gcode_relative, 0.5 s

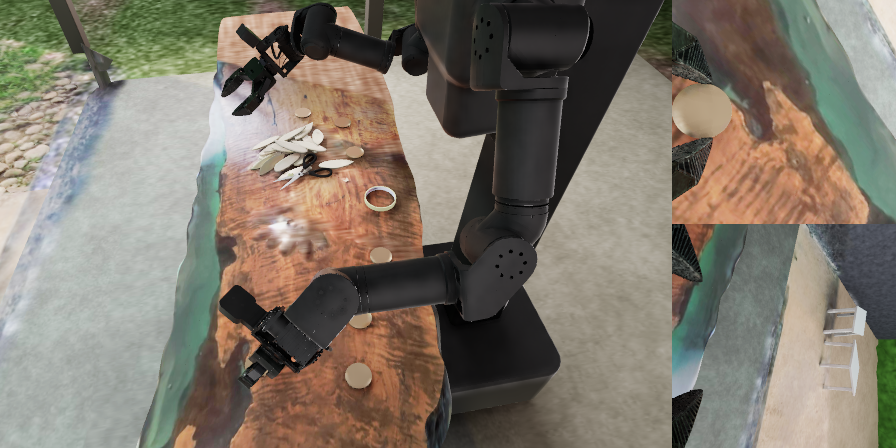R 492 -324 179, 79 24 -56, 28 -96 -1, 95. L 456 351 39, 32 -30 -90, -68 -73 0, 53. Camera 371 778 917, -11 -65 -75, -99 17 0

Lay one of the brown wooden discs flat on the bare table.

T2 G91 G1 X-16.7 Y-44.0 Z19.3 A0.1 B0.2 C-2.5 S40.1
